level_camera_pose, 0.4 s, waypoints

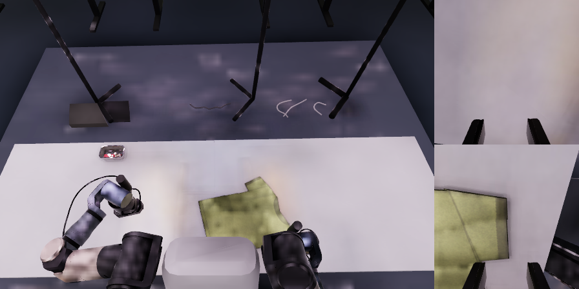R 282 1274 206, -5 100 -1, 8 -1 -100, 37. L -404 1196 373, 0 100 0, 98 0 22, 39. Camera 1336, -1 85 53, 100 1 0
R570819301495600499508499400037 L399799343500600500598500522039

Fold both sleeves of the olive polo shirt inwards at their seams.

R571826302496600499512499401038 L399799343500600500598500521038
